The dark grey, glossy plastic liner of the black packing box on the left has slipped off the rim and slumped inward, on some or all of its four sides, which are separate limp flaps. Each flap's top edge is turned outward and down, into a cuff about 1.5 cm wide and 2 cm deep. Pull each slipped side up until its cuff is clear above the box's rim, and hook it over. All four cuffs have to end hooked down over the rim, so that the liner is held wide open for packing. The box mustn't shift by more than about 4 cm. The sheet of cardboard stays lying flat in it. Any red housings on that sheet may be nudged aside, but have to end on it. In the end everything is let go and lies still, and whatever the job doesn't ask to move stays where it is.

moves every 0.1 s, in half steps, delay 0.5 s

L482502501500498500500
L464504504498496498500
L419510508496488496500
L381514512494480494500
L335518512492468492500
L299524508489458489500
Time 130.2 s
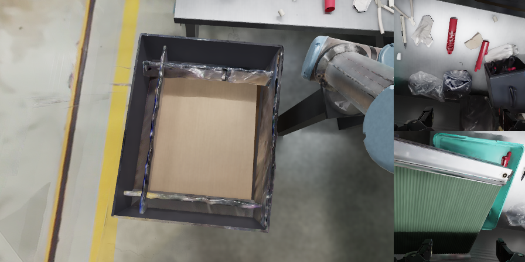C582 R745598416495588548401499490088 L602600403497588548400501492088

L276528497487450485500
L263532484485442483500
L258534464483436481500
L258536446481432481500
L266536420479428481500
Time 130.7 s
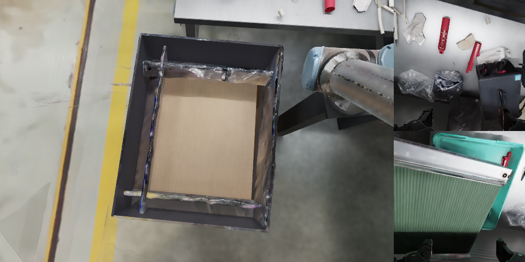C582 R745598416495588548401499490088 L587602405495590544402503482088

L273538400479426479500
L286538377477424479500
L297538358477422479500
L314538338477422479500
L327538323479424479500
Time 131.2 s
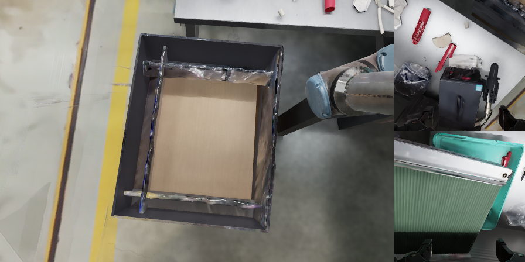C582 R745598416495588548401499490088 L551607401490594533413508452088

L343536308479426479500
L358536297479428481500
L371534287481432481500
L381534280481436483500
L393532288485446485500
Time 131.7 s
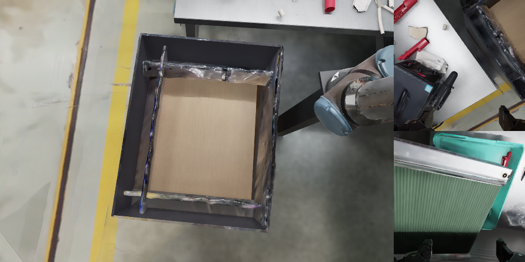C582 R745598416495588548401499490088 L520613381490598518440508421088

L404530299487454487500
L422524336490464492500
L439520369492474494500
L460512414496484496500
L477508447498490498500
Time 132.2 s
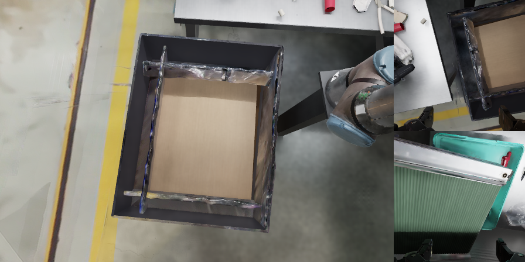C582 R745598416495588548401499490088 L500618350496600505472504404088

L487504471
L493502486
L496500494
L496500498
L498498500
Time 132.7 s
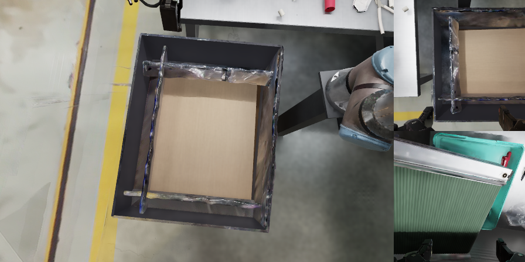C582 R745598416495588548401499490088 L490621329500600500487500401088

hold
hold
hold
hold
hold
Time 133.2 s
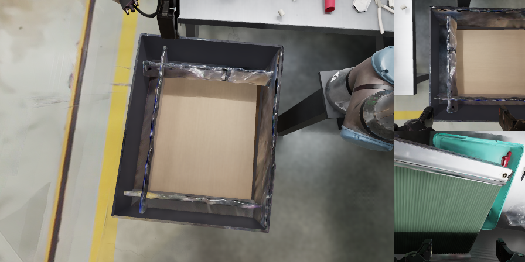C582 R745598416495588548401499490088 L489621327500600500489500401088

L506514502500500500460
L512528507500500500460
L523564515502500498460
L535592522
L549632530504502498461
L560662537506502498477
L568684541508502500492
L574696544510500501493
L576702544512500499500
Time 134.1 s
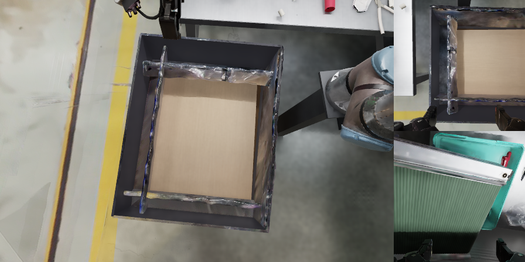C582 R745598416495588548401499490088 L490626328500600501489501401064

L574706542512500499500
L566710537512500499500
L558716533510500499500
L547704524508500498500
L535690518
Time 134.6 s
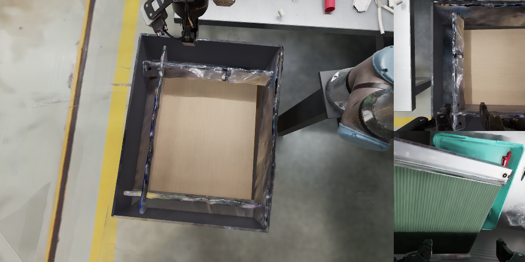C582 R745598416495588548401499490088 L499652334501600504488504401041

L525654511
L516622507
L512580503
L508548500
L504526500
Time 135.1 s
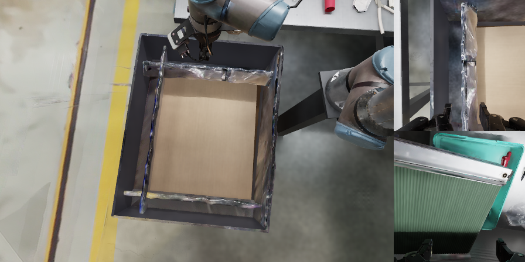C582 R745598416495588548401499490088 L507683340501600510488510401041

L504514500
L502508500
L502504500
hold
hold
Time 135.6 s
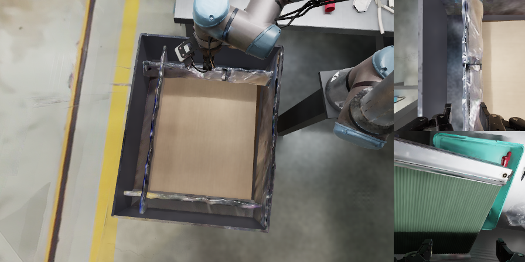C582 R745598416495588548401499490088 L509697340501599510488510401041

hold
hold
L500514502
L500532502
L500568504
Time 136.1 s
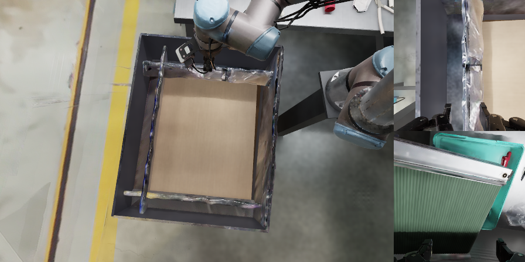C582 R745598416495588548401499490088 L510698340502599510488511401041

L502598508
L502612508
L501616510
L502604508
L502592508
L502566506
L502544504
L500524502
